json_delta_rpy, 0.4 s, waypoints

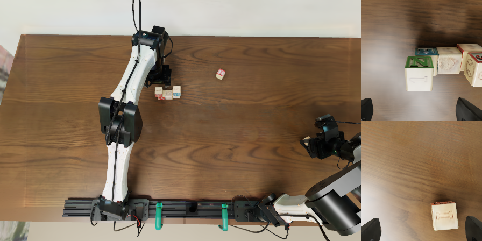R 245 -430 89, 46 22 -86, 36 -93 -5, 70. L 450 135 106, -2 1 -100, -1 -100 -1, 69. Camera 27 37 896, 33 1 -94, 1 -100 0

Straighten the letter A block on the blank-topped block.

{"right": {"position": {"x": -1.3, "y": -23.0, "z": -3.6}, "rotation": {"roll": -4.6, "pitch": 5.9, "yaw": 4.7}}, "left": {"position": {"x": 1.1, "y": 0.2, "z": 1.5}, "rotation": {"roll": 0.0, "pitch": -0.3, "yaw": 0.0}, "grip": 0.77}}
